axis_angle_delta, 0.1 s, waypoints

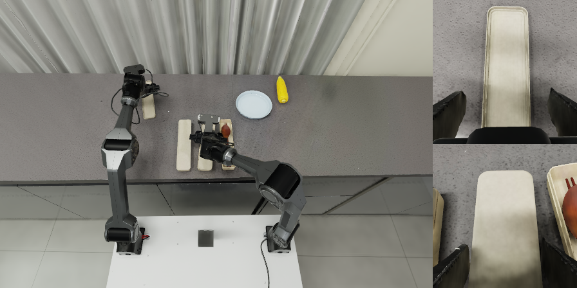R 371 -10 39, 69 4 -72, -6 -99 -11, 56. L 585 274 56, 53 11 -84, 21 -98 1, 72. Camera -134 -23 826, 51 -2 -86, -1 -100 2

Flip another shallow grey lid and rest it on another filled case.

right position: 0.0 0.4 0.0; rotation: 0.89 -0.35 -0.29 0.9; gripper: 4.5
left position: 0.0 -0.1 0.0; rotation: -0.82 0.14 0.56 0.3
